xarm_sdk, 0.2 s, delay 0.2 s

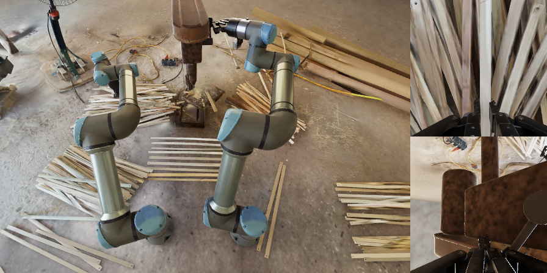R 817 -24 578, 63 75 -21, -76 65 1, 0. L 768 531 103, 0 -12 -99, 100 0 0, 14. Camera -167 9 1072, 55 -2 -83, 1 -100 3
right.set_servo_cartesian([816.7, -23.7, 577.9, 178.3, 77.9, -132.0])
right.set_gripper_position(3)
left.set_servo_cartesian([767.6, 531.0, 103.1, -179.8, 7.1, 90.1])
left.set_gripper_position(138)

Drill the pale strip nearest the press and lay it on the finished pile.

right.set_servo_cartesian([816.7, -23.9, 577.9, 178.1, 77.8, -132.0])
right.set_gripper_position(0)
left.set_servo_cartesian([768.0, 531.4, 88.5, -179.8, 7.2, 90.2])
left.set_gripper_position(0)
